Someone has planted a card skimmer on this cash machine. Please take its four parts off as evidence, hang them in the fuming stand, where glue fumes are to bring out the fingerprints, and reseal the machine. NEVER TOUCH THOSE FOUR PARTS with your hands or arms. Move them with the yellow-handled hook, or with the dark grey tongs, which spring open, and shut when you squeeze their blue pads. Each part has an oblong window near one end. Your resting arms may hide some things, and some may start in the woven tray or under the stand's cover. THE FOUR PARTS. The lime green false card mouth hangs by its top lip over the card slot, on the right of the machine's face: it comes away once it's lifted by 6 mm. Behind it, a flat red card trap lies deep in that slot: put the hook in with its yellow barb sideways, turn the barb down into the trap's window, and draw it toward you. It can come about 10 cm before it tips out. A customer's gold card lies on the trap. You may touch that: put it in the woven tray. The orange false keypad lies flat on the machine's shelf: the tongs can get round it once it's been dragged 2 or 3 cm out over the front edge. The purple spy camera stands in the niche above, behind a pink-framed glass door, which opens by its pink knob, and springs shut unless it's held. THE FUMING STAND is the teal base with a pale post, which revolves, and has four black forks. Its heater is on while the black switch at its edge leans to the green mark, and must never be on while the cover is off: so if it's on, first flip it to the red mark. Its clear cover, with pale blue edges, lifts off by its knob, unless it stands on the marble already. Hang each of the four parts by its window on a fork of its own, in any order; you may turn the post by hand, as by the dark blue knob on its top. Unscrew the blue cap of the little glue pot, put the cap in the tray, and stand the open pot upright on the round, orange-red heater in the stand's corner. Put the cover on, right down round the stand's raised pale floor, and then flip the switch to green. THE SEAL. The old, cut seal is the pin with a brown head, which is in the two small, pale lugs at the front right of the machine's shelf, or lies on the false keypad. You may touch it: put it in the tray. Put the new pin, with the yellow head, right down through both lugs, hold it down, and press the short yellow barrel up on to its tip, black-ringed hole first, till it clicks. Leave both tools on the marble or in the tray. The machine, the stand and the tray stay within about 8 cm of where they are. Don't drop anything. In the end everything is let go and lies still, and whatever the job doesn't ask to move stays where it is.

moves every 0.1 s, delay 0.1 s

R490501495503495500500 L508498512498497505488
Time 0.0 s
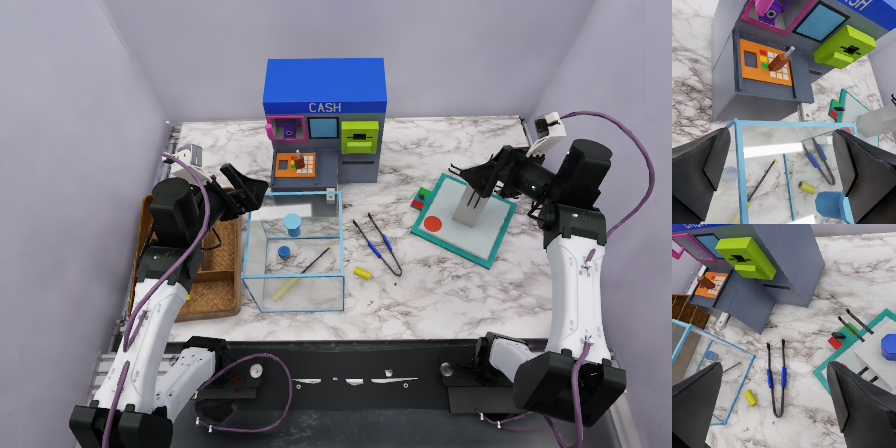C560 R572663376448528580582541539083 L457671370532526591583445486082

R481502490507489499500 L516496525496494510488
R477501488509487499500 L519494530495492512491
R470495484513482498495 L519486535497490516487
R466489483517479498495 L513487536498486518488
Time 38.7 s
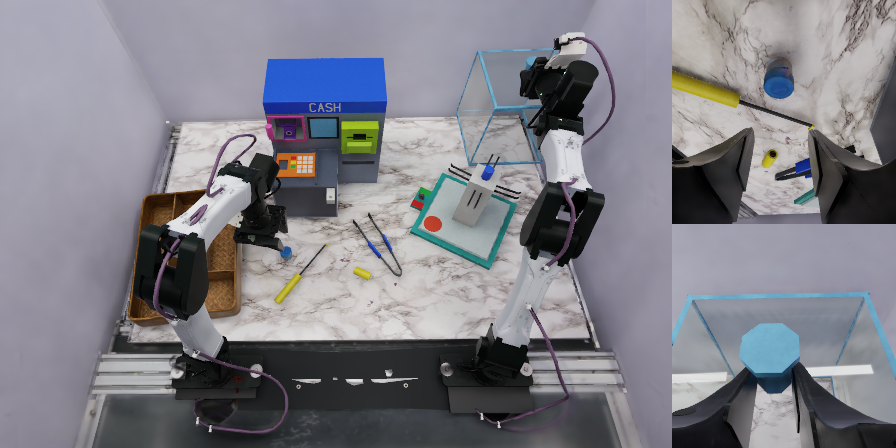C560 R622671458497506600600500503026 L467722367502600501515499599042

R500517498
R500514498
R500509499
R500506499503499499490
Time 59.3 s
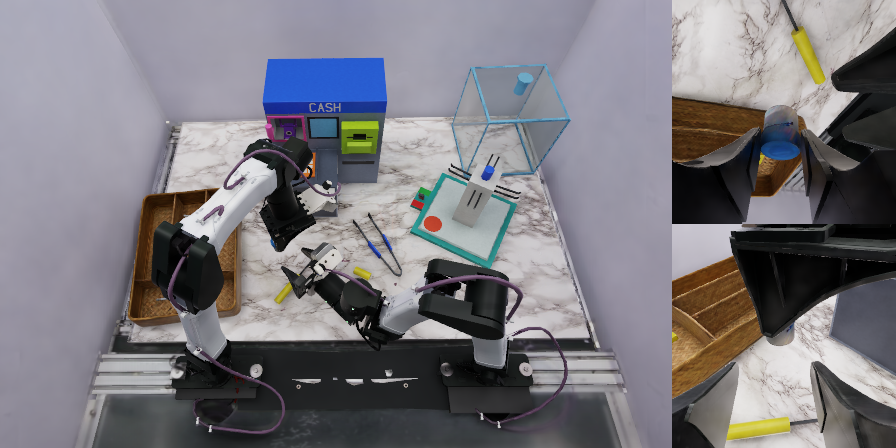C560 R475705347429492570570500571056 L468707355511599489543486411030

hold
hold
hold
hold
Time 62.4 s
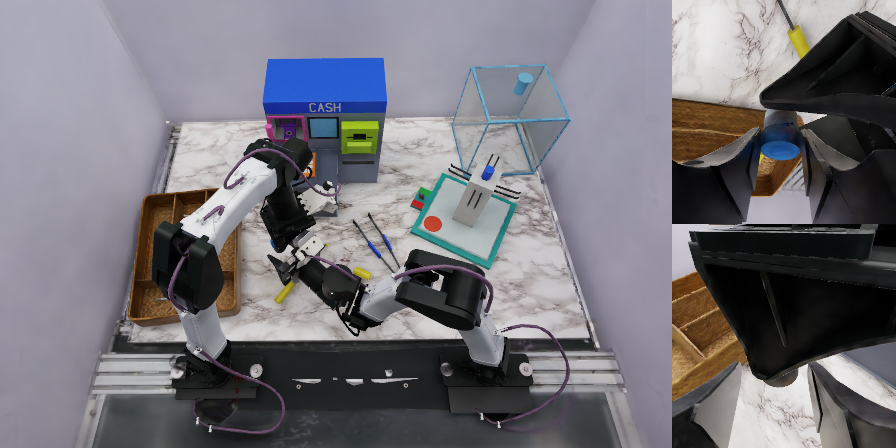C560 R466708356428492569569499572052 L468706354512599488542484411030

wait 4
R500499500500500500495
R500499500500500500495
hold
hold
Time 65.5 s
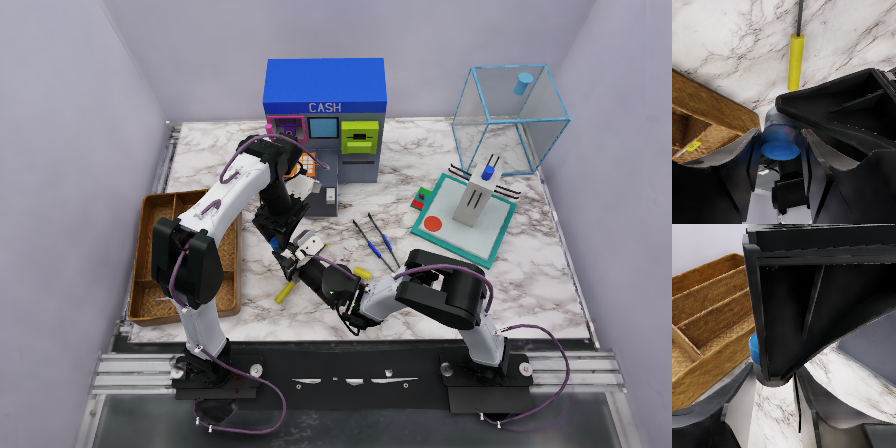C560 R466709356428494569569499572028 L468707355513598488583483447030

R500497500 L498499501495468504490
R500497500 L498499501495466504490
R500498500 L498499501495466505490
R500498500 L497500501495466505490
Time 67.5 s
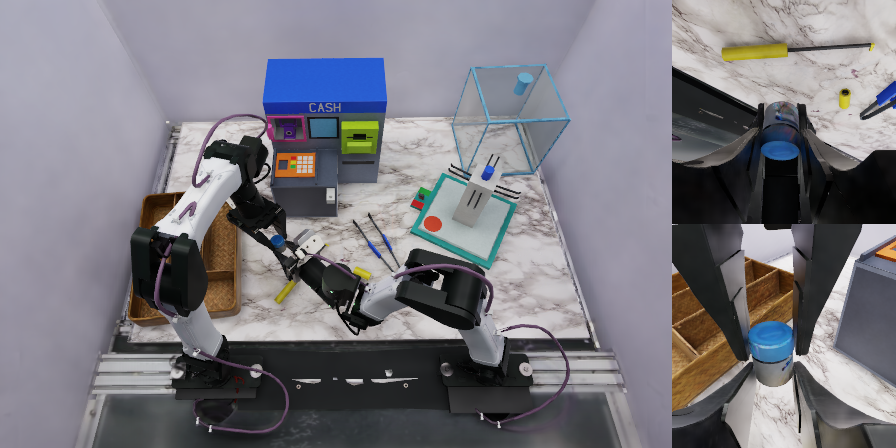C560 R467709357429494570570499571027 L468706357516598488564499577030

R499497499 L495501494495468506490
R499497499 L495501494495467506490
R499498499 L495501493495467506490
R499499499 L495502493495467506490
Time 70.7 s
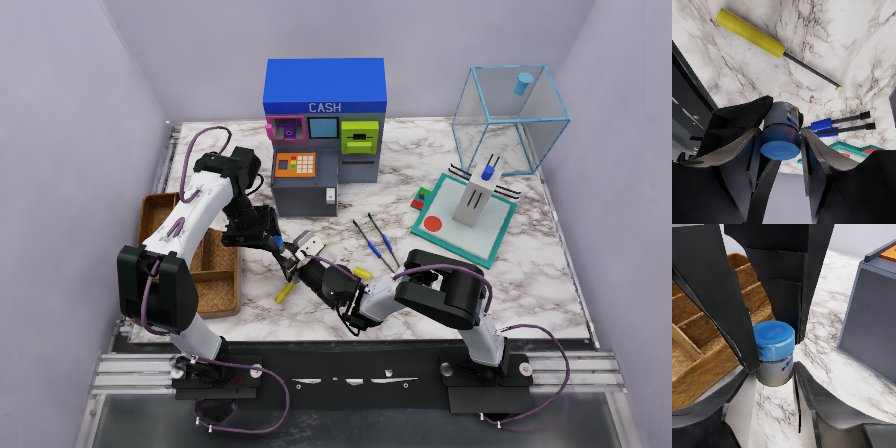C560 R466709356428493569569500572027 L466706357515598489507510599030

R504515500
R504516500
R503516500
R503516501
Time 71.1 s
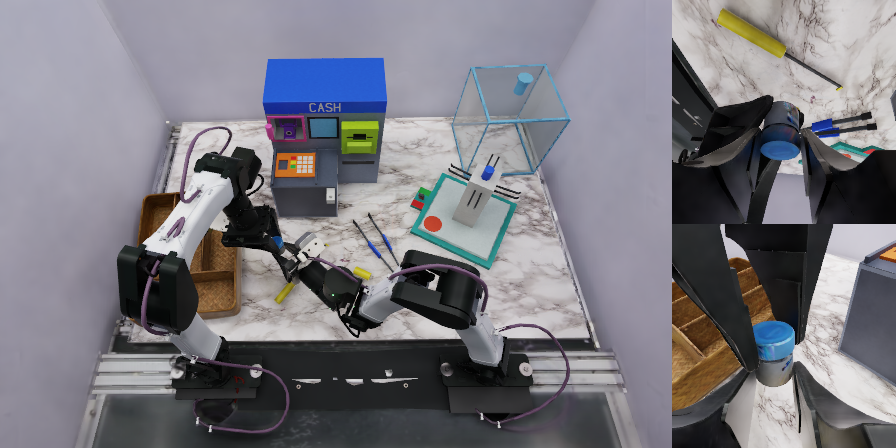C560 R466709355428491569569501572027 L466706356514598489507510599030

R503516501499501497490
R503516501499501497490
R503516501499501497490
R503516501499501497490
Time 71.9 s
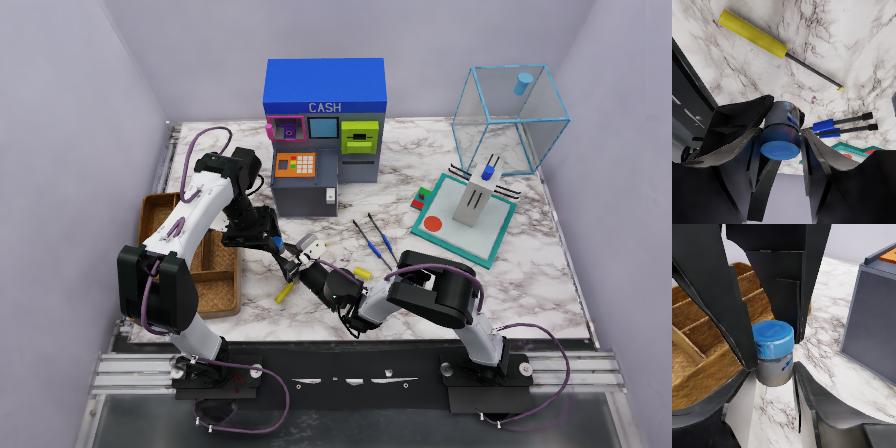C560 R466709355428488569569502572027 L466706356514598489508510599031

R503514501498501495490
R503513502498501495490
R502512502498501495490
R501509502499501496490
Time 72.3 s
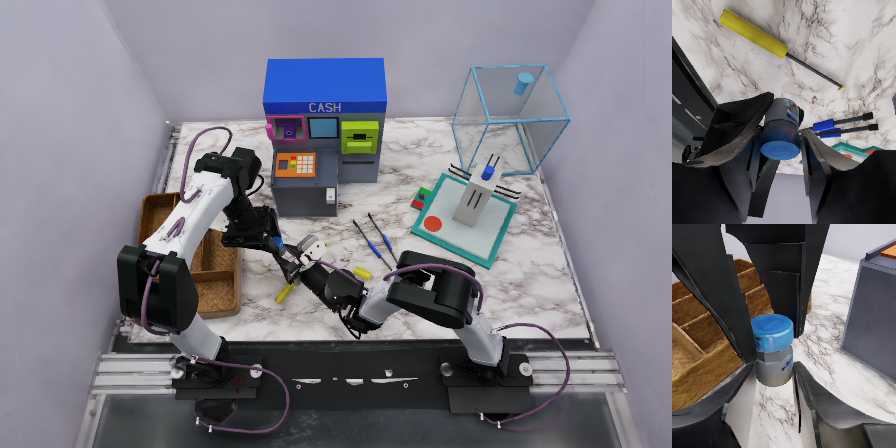C560 R466710355428489568569501573027 L466707356514598489508510599031

R500508502499501497490 L501499501
R500506502 L502499501
R500504502 L502499501
R500502501 L502499501
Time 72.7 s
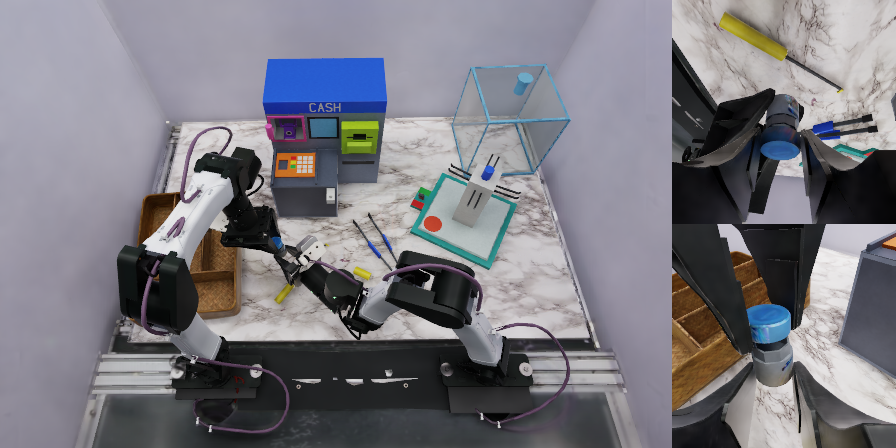C560 R467712355428492569569500572027 L466707356513599489508510599031

L502499501
R500498501 L502499501
R500498501
R499498501
R499498500
R499497500
R499497500
R499497500
R505499498499501499490
R510502496497501498490
R515505494496502496490
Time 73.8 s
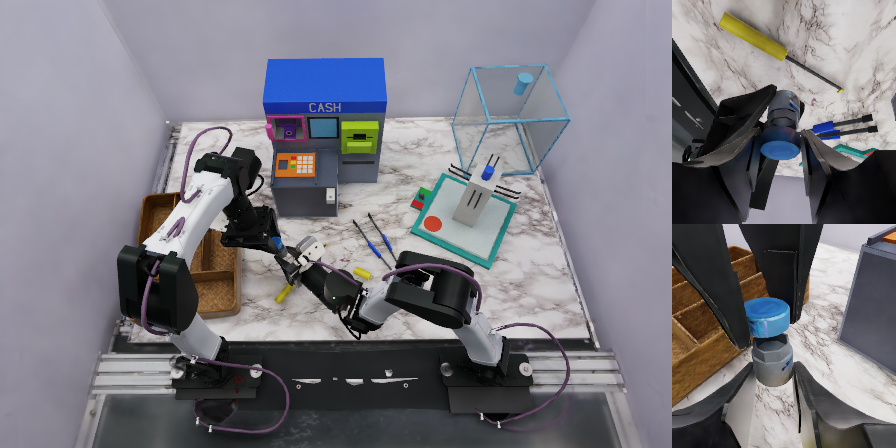C560 R467714355428493569569499572027 L466707356513599489508510599031

R519506491495502495490
R520500490494503496490
R519494489494503498490
R524493494495506500490 L486501504501499502490
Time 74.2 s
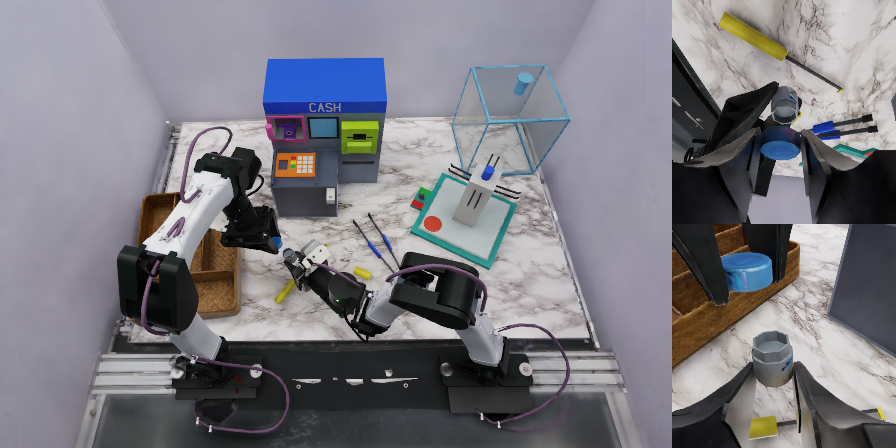C560 R472719354430502571571496570027 L466707356513599489508510599031

R530496500495510501490 L470503506502498505490
R530498503496510501490 L466503507502498506490
R534498508496513502490 L458505507502498508490
R538494513497516503490 L456506505502500510490
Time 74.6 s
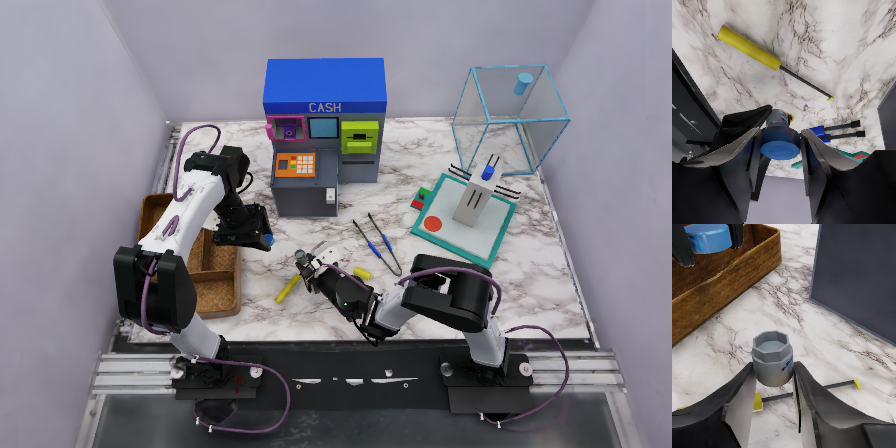C560 R480720354436506576576497565027 L460707358513599490503509600031

R535492513498515504490 L460506504502501510490
R539491516498517504490 L456507504502501511490
R543491518499519505490 L453507504502501512490
R539490516499517505490 L459507503502501511490
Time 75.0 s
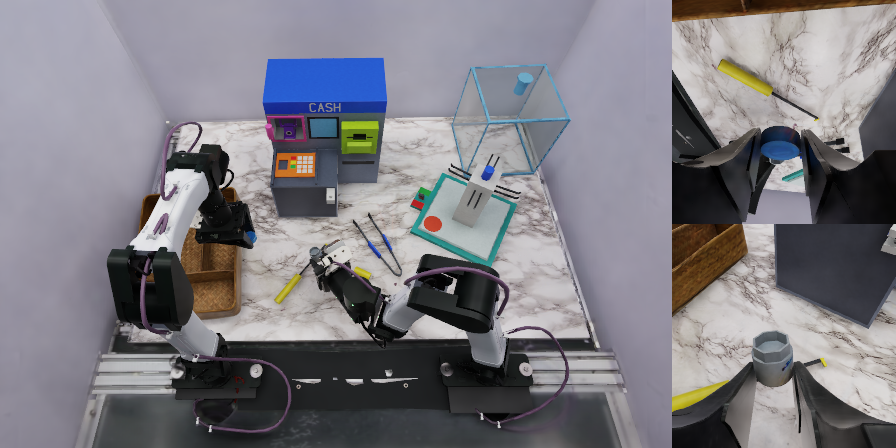C560 R489721357447509584584496554027 L449708361507599493500507600031

R541489517499518506490 L456508504502500511490
R543489518500519506490 L456509504501501512490
R538489515500516506490 L462509503501501510490
R541490516500518506490 L458512503500500511490
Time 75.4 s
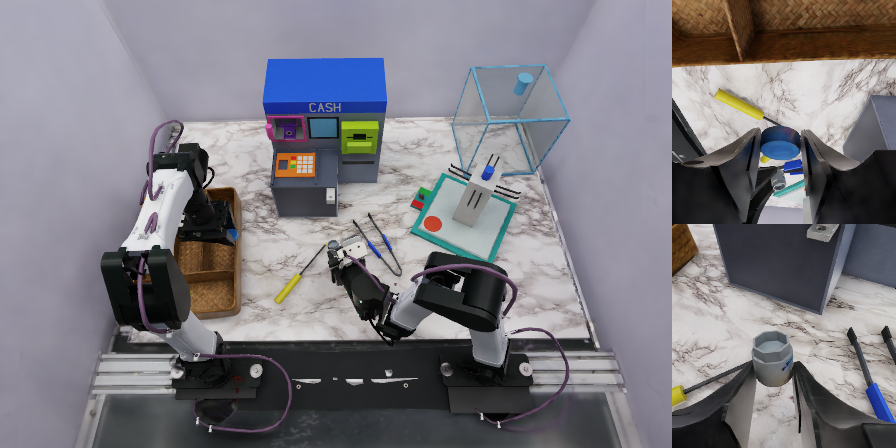C560 R501722362461510592592496539027 L437709363500600496496504600031

R542490516500518506490 L455514503500500512490
R537490513500516506490 L461515502499501511490
R538491514500516506490 L457518502499500512490
R538492513500516506490 L456521502499500513490
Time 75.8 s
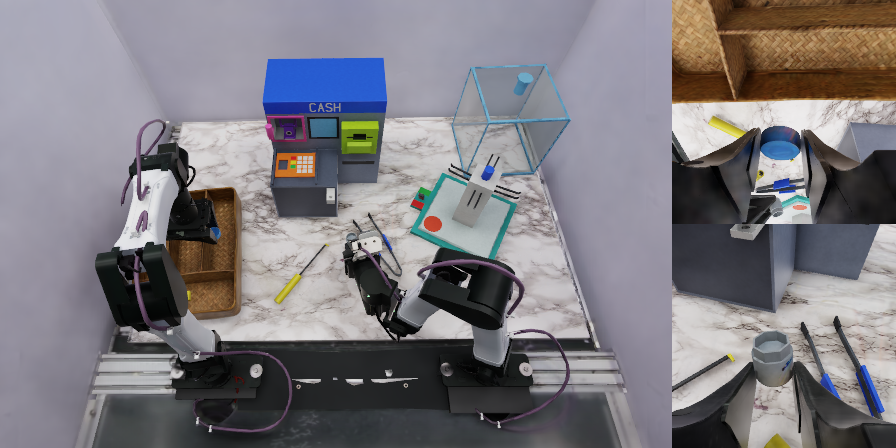C560 R511722366476510597597496524027 L426710365493600498493501600031

R538493512500516505490 L455523501499499513490
R542494514500518505490 L452528501499499514490
R543495514500519504490 L453531502499499514490
R538496512500516504490 L461528502499500513490
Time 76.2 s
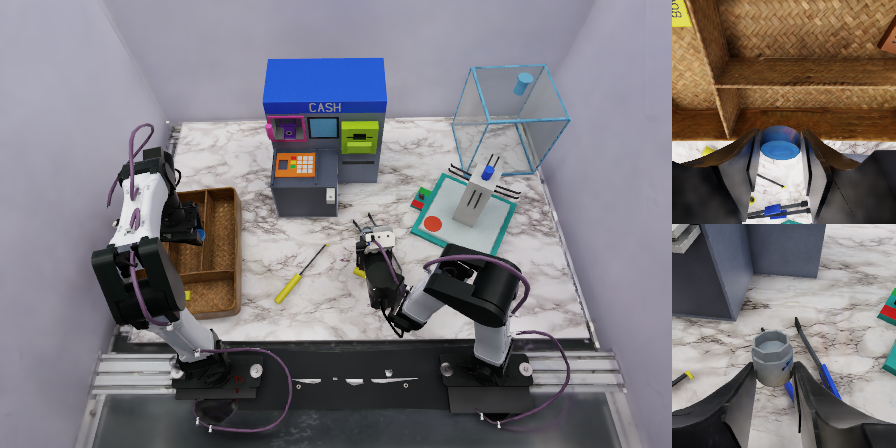C560 R521722371491510599600498509027 L415716366486599499489499599031

R541498512499517503490 L472520501499501510490
R544499512499518503490 L483512500499502508490
R543499512499517502490 L489507498498502506490
R547500513499519502490 L491506496497501505490
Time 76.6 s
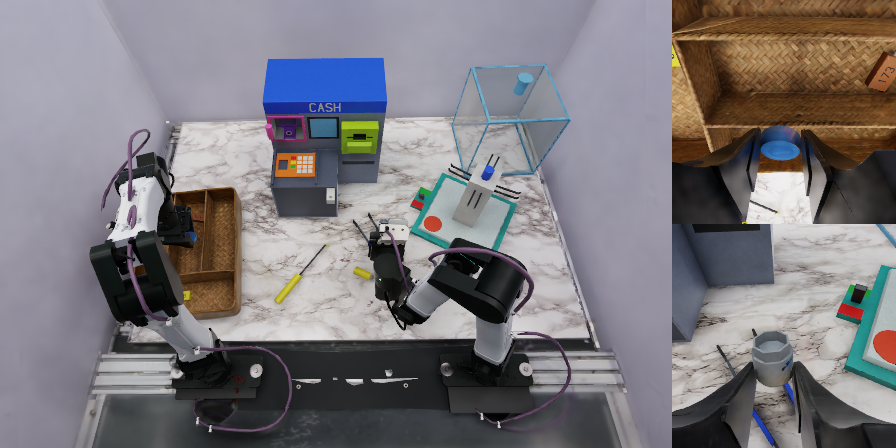C560 R533722376507509599600500493027 L409720368480598500489497599031

R547502512498519501490 L492506495497501505490
R544502511498518501490 L492506495497501505490
R545501512498518501490 L493506495497501504490
R543500512499518501490 L496505496497500502490
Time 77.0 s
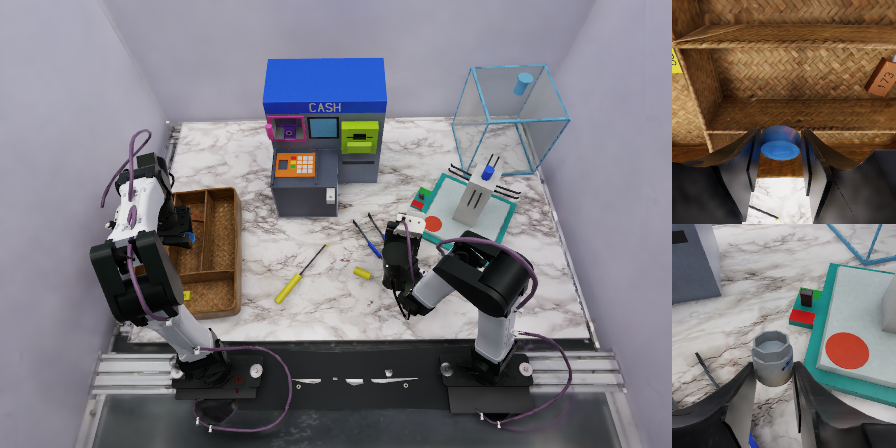C560 R546723381525511596597499475027 L408721367478597499490498599031

R540498512499517502490 L497503498
R527496509500513502490
R521496508500511502490
R517495507501509502490
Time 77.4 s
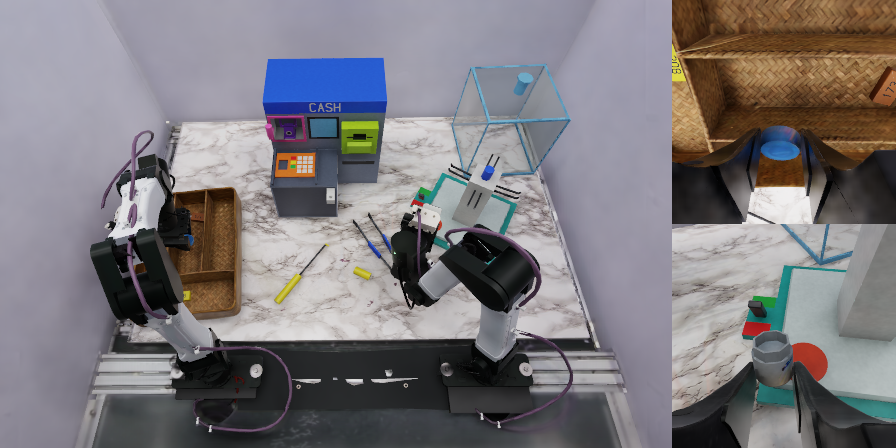C560 R558724384540512591592497460027 L407722367476597497490500599031

R518496507501509502490
R518496507501509502490
R515497506500508502490
R512498505500507501490
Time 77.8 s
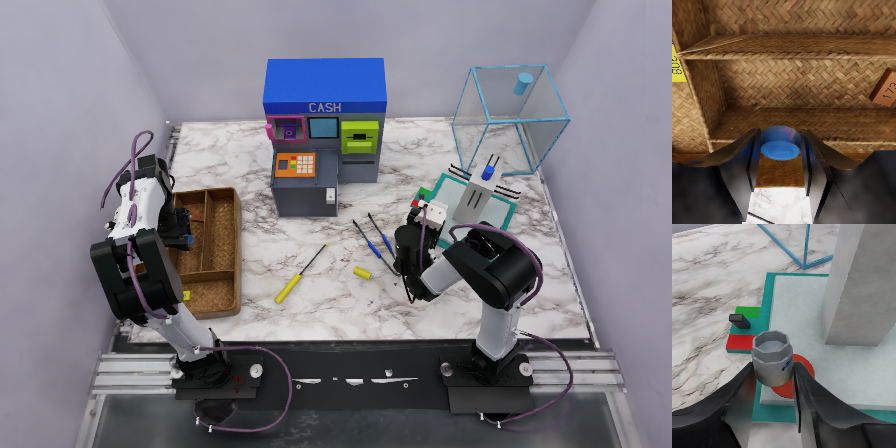C560 R563724386546512588588498453027 L407722367476597497490500599031

R511499504500506501490
R511499503500506501490
R511500504500506501490
R509500503500505501490
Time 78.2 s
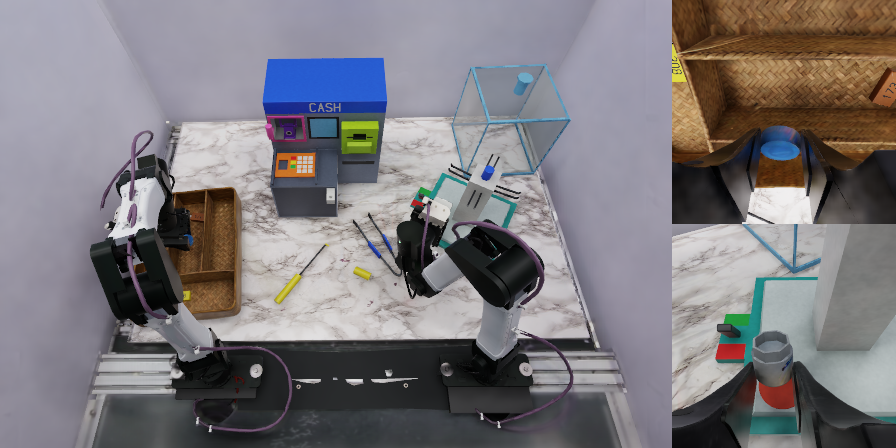C560 R566724387550512586586499449027 L406722367476597497490500599031

R506500502500504501490
R503501501
R502501501
R502501501
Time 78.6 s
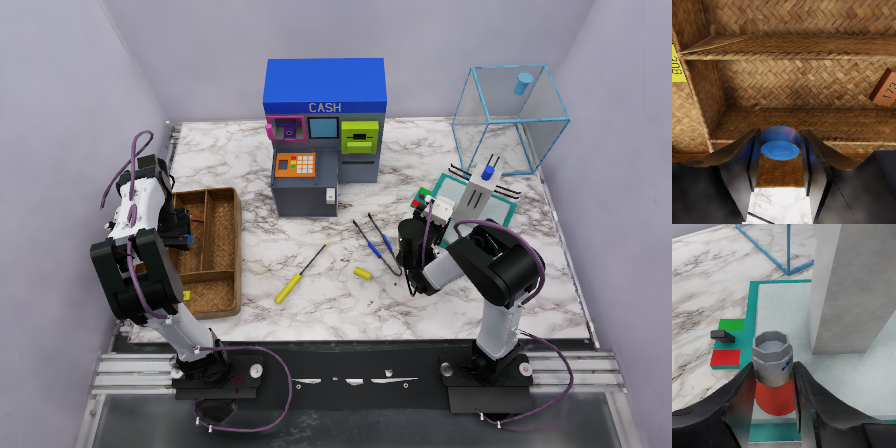C560 R567723387552512584585499448027 L406722367476597497490500599031

hold
R502501500
hold
hold
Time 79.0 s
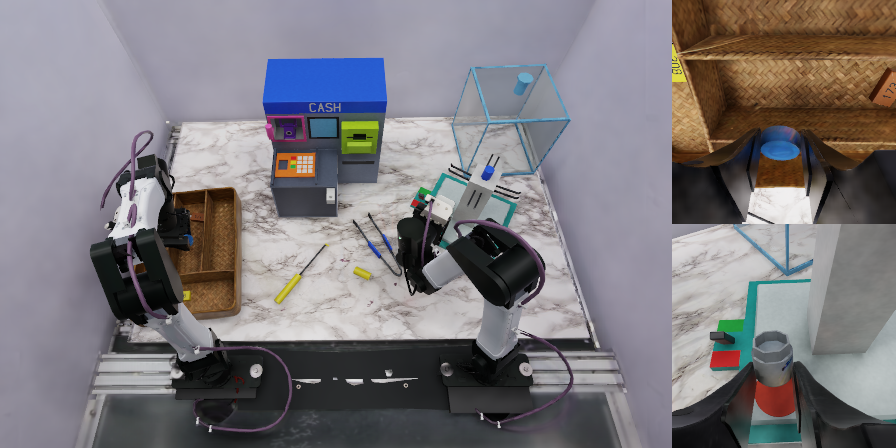C560 R567724388553513584584500446027 L406722367476597497490500599031

hold
hold
hold
hold
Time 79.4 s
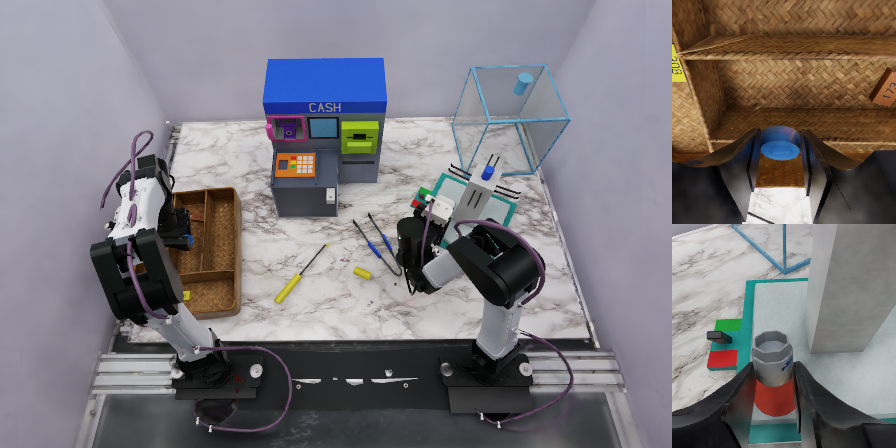C560 R567724387554513583584499446027 L407722366476597497490500599031

R499504500
R500510500
R499515500
R499516501
R499509501
R499505501503500502490
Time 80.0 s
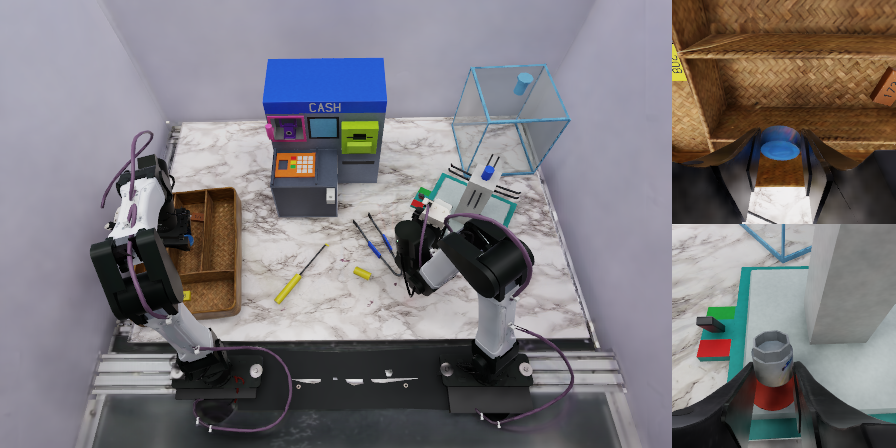C560 R568729387554514583584496446027 L407722366476597497490500599031

R499503501504500503490
R499505501504500502490
R499505501503500502490
R500501501503500502490
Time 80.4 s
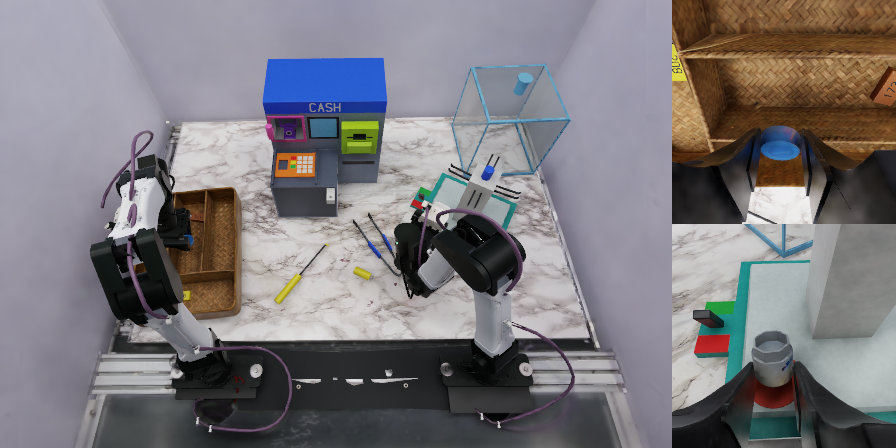C560 R568732387554514583584497446027 L407722366476597497490500599031

R499497501503500502490
R499495501503500502490
R499496500503500502490
R499496500
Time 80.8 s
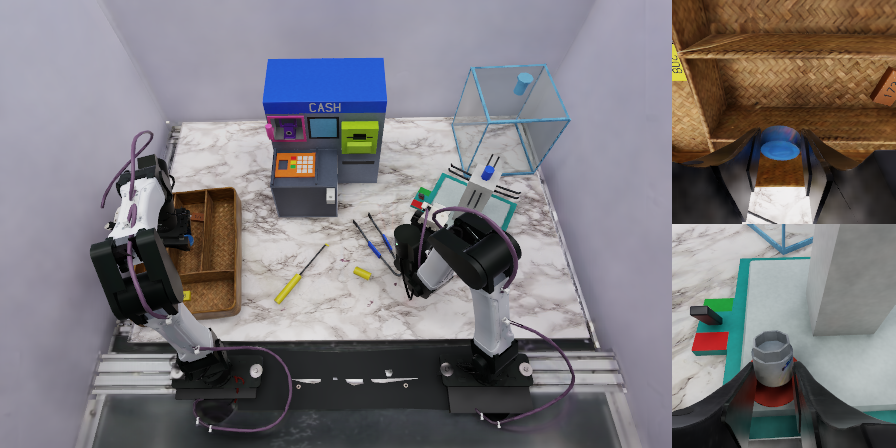C560 R568733387554514583584497446027 L407722366476597497490500599031

R499496500
R500500500
R500504499
R500507499
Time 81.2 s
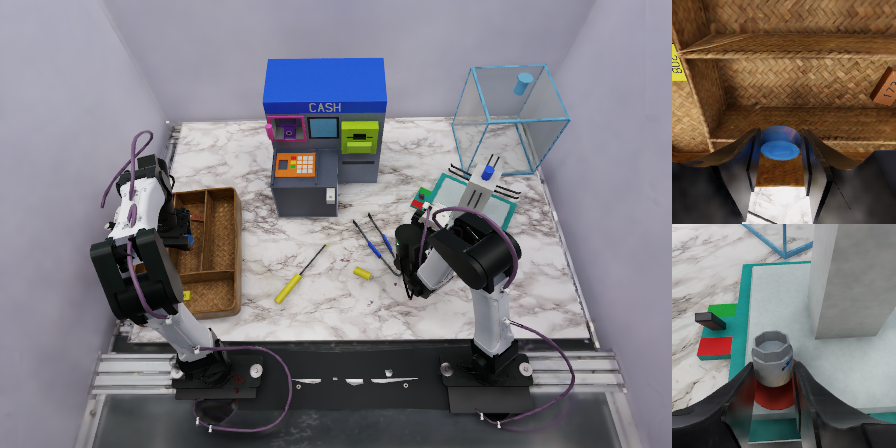C560 R567732388554512583584501445027 L407722366476597497490500599031

R500510499
R500508499
R500505499
R500502499
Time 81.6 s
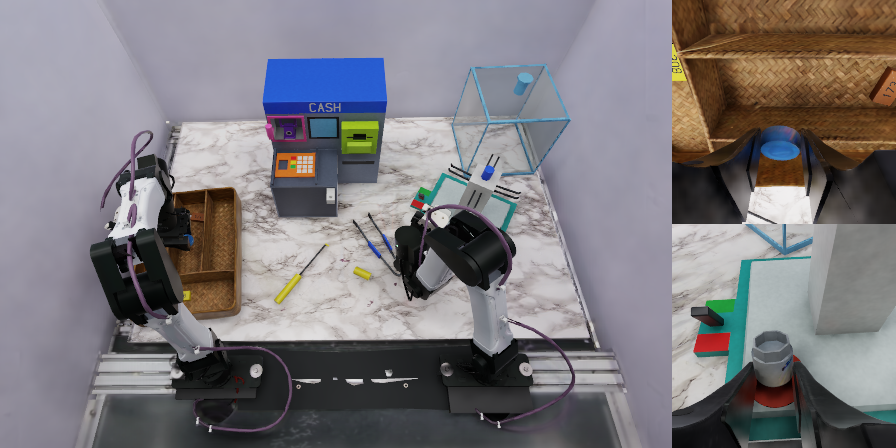C560 R567734388554512583584500445027 L407722367476597497490500599031

hold
R500502499
R500503499
R500503499
R500503499
R500502499
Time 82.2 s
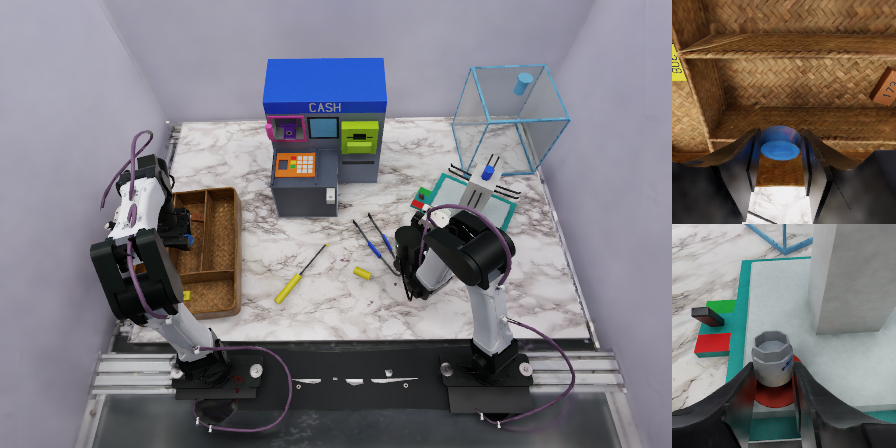C560 R567734388554512583584501445027 L407722367476597497490500599031

hold
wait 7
R500501499499500499514
R500501499
R501500499
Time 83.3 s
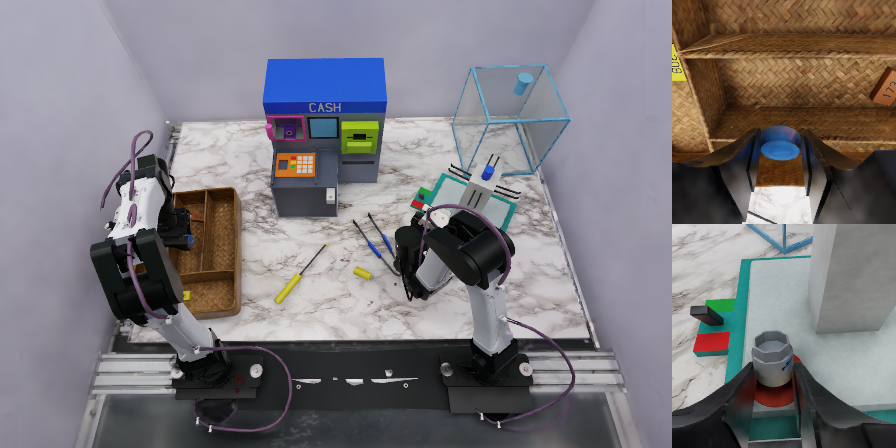C560 R567734388554512583584501445033 L407722367476597497490500599031

R501501500499500500492
R501501500499500500490
R500501499499500500492
hold
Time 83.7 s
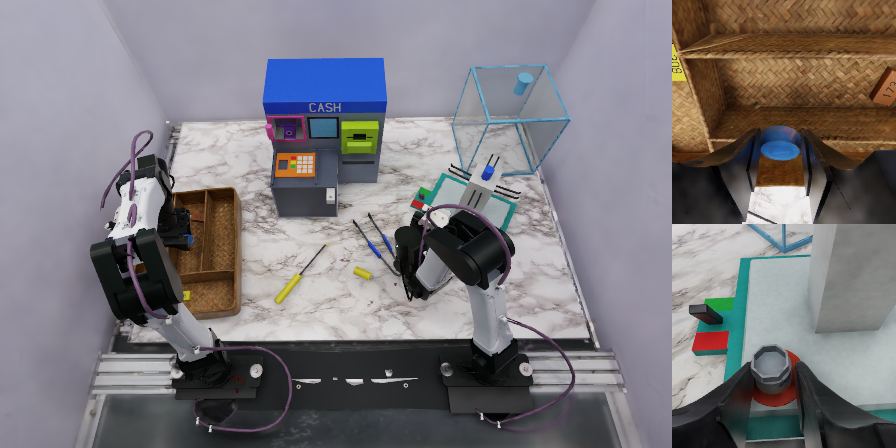C560 R567734388554513583584500445031 L407722367476597497490500599031

hold
R500498500
R500498501501500500512
R500497501501500500512
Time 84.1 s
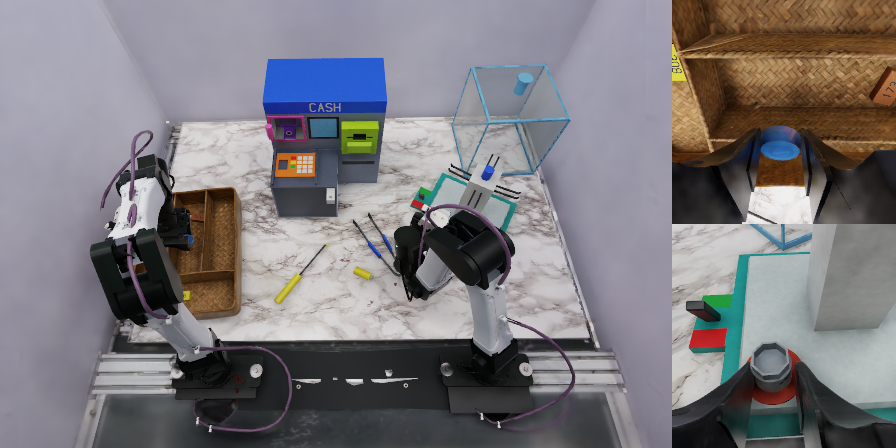C560 R568735387554513583584499445032 L407722367476597497490500599031

R500497501501500500510
R500497501
R499497501
R499497501
R499497501501500501513
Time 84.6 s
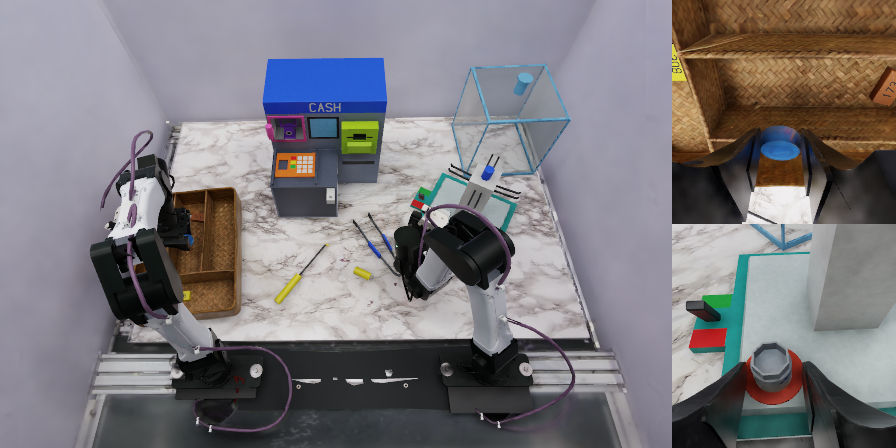C560 R568735387554513583584499445043 L407722367476597497490500599031

R500498501501500500513
R500498500501500500509
R500498500
hold
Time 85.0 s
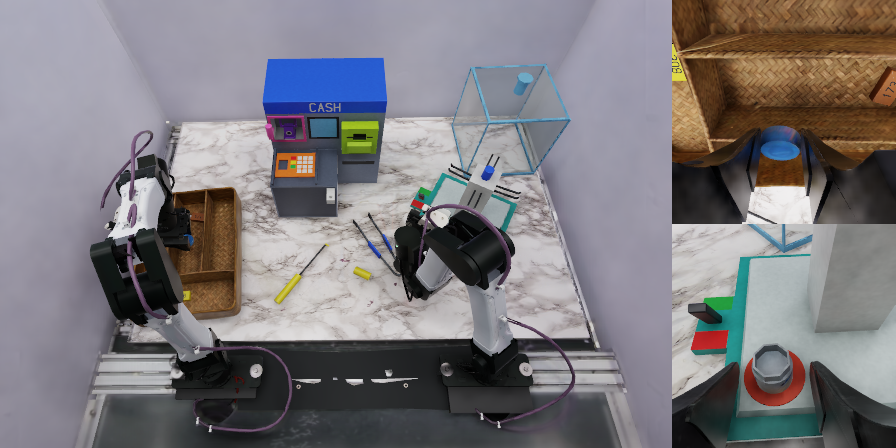C560 R567734388554513583584500445055 L407722367476597497490500599031

hold
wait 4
R500498498 L500504500
R499495497 L500508500
R498492496 L500512500
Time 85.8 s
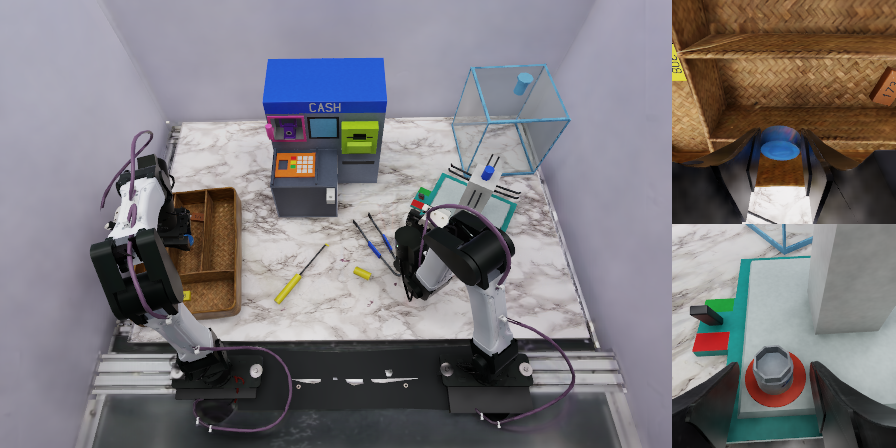C560 R568734388554512583584500445055 L407722367476597497490500599031

R498490496 L500517500
R497490494 L501521498
R496492493 L502523497
R496494492497499499500 L502522497
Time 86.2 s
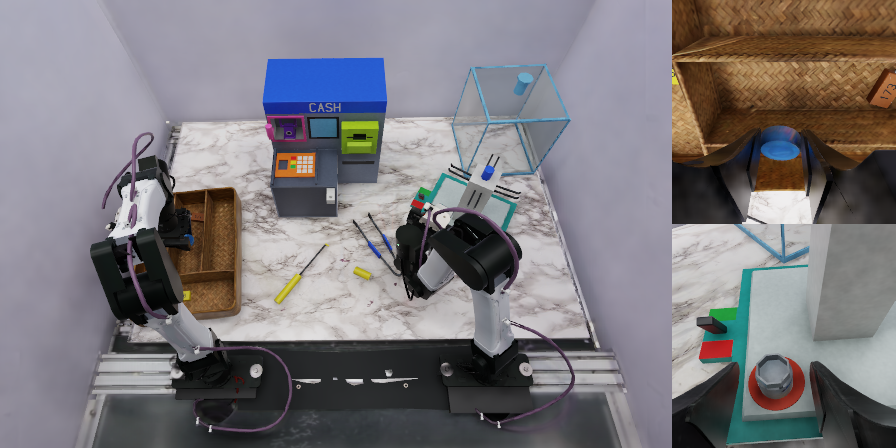C560 R567730387555511583583502445055 L406724367476597499490499599031

R496495492497499499500 L501521498
R497495492497500499500 L501521498
R496496492 L501521497
R496497492 L502521497
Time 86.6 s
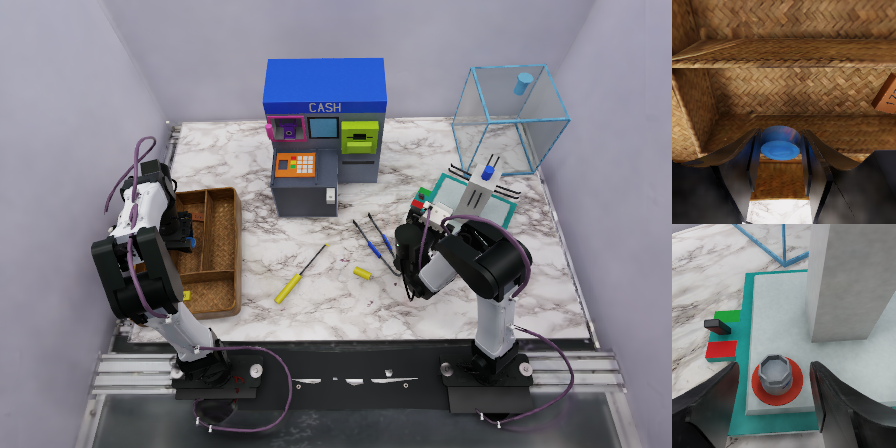C560 R566727386554512583584501445055 L406727367476597499490499599031

R496496491 L502521496
R495495489 L502522496
R493493486 L502522496
R492493484 L502522496
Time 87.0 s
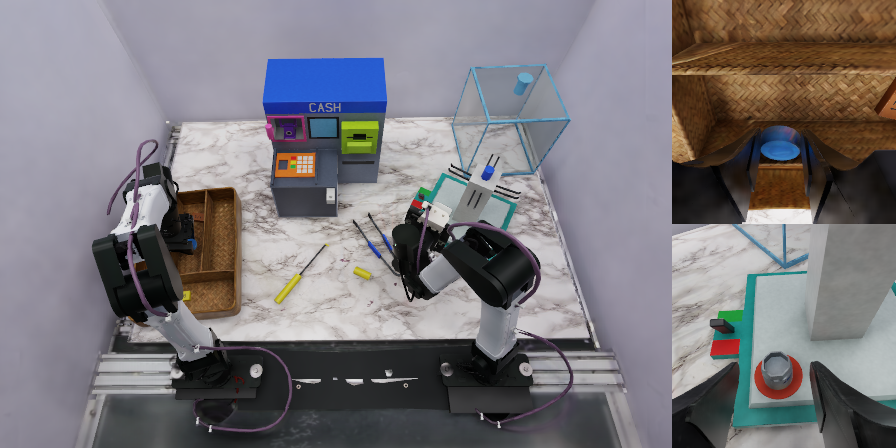C560 R565724384554512583584501445055 L406729367476597499490499599031

R492494483 L502522496
R494495482497501499500 L502522496
R495496482497501499500 L502522496
R498499486497501498500 L502519496
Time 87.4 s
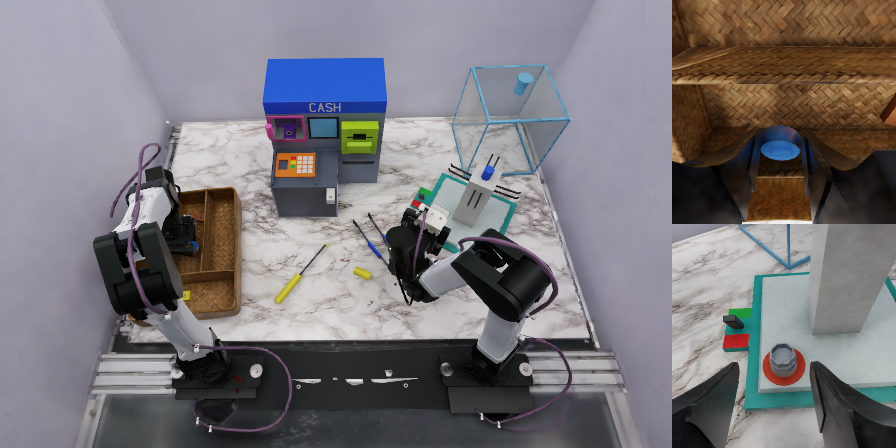C560 R562720380553512584584502446055 L406733367476597499490499599031

R500502490497501498500 L502520496
R502506494497501497500 L502520495
R502506495497501498500 L502521495
R501504496 L503522494
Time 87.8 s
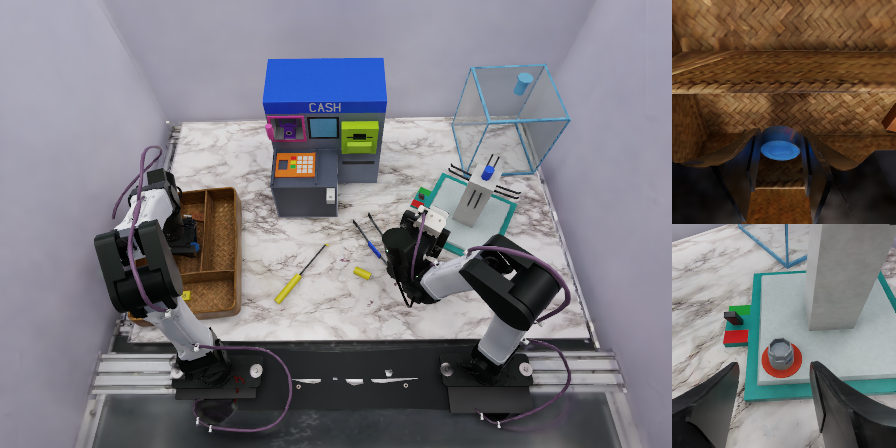C560 R561719378553512584584502446055 L406735367476597499490498599031

R501504496 L502522495
R500502497 L502522495
L502519495
L502516495
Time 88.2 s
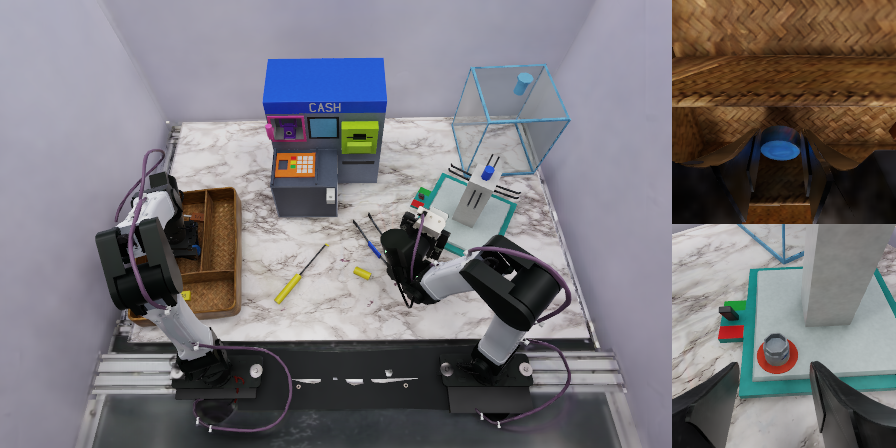C560 R561720377554514583584499446055 L406738367476597499490499599031

L503513494
L503512494
L503512493
L503512493
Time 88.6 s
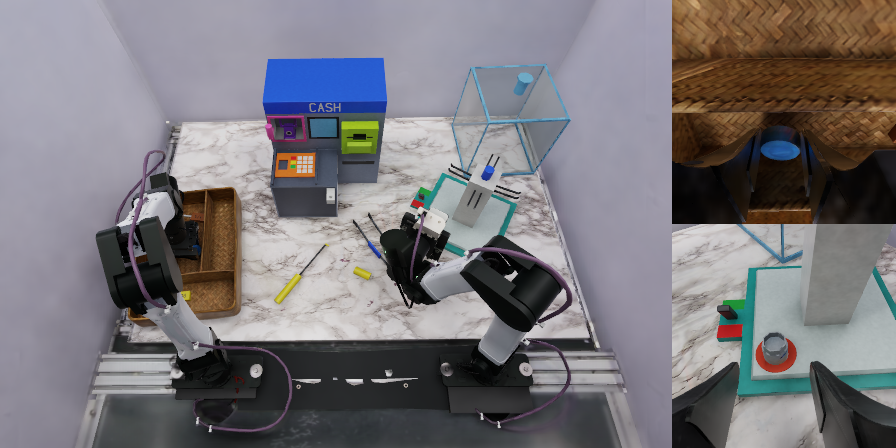C560 R561720377554514583584499445055 L406739368476597499490498599031

L503510494
L502507496
L500502499
hold
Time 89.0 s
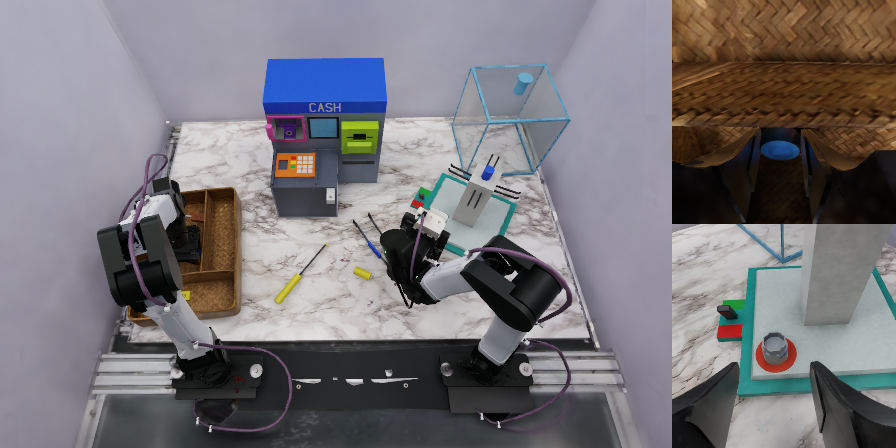C560 R561720377554514583584499445055 L407742366476597497490501599031

hold
hold
hold
L500499500501501501514
L500499500501501501514
